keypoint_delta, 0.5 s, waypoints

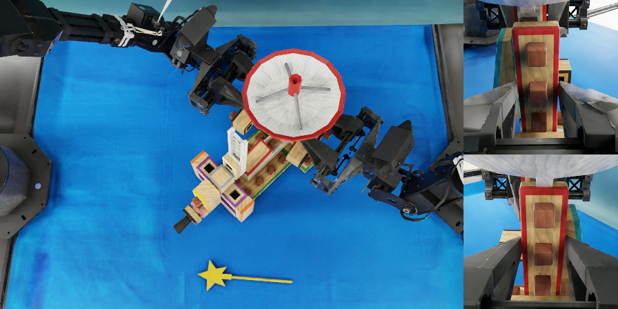R 113 647 255, -80 1 60, 60 -1 80, 31. L 36 653 306, 79 0 -61, -61 1 -79, 31. Camera 791, -2 95 30, 100 2 0

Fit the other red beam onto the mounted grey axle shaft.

R500500500519500525481500475 L500496500519499525481499477
